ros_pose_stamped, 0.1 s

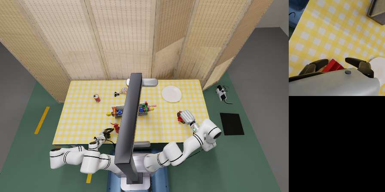R 338 -368 193, 19 32 -93, 86 41 31, 36, tips -9 71 133, -6 129 141, -14 89 85, -32 88 81, -51 93 79. L 307 187 106, 62 -78 -9, 45 44 -77, 15, tips 12 77 132, 16 116 138, 20 86 84, 37 87 77, 56 94 73. Camera -163 -44 1365, 53 -3 -85, -5 -100 1
right_pose: {position: {x: 0.3379, y: -0.3676, z: 0.1932}, orientation: {x: -0.512, y: -0.838, z: -0.189, w: 0.003}}
right_gripper: {position: 0.0359}
right_thumb: {thumb_x: -0.0086, thumb_y: 0.0713, thumb_z: 0.1334}
right_index: {index_x: -0.0056, index_y: 0.1286, index_z: 0.1406}
right_middle: {middle_x: -0.0138, middle_y: 0.0887, middle_z: 0.0853}
right_ring: {ring_x: -0.0319, ring_y: 0.0881, ring_z: 0.0811}
right_little: {little_x: -0.0510, little_y: 0.0932, little_z: 0.0785}
left_pose: {position: {x: 0.3070, y: 0.1870, z: 0.1056}, orientation: {x: 0.004, y: 0.737, z: -0.528, w: 0.422}}
left_gripper: {position: 0.0146}
left_thumb: {thumb_x: 0.0117, thumb_y: 0.0766, thumb_z: 0.1322}
left_index: {index_x: 0.0155, index_y: 0.1159, index_z: 0.1380}
left_middle: {middle_x: 0.0203, middle_y: 0.0865, middle_z: 0.0841}
left_ring: {ring_x: 0.0374, ring_y: 0.0875, ring_z: 0.0772}
left_little: {little_x: 0.0555, little_y: 0.0938, little_z: 0.0725}

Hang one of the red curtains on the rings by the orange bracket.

right_pose: {position: {x: 0.3380, y: -0.3677, z: 0.1930}, orientation: {x: -0.511, y: -0.839, z: -0.189, w: 0.002}}
right_gripper: {position: 0.0408}
right_thumb: {thumb_x: -0.0088, thumb_y: 0.0716, thumb_z: 0.1333}
right_index: {index_x: -0.0056, index_y: 0.1285, index_z: 0.1406}
right_middle: {middle_x: -0.0139, middle_y: 0.0887, middle_z: 0.0854}
left_pose: {position: {x: 0.3093, y: 0.1751, z: 0.1057}, orientation: {x: -0.070, y: 0.712, z: -0.540, w: 0.444}}
left_gripper: {position: 0.0000}
left_thumb: {thumb_x: 0.0117, thumb_y: 0.0765, thumb_z: 0.1323}
left_index: {index_x: 0.0155, index_y: 0.1157, index_z: 0.1379}
left_middle: {middle_x: 0.0202, middle_y: 0.0865, middle_z: 0.0839}
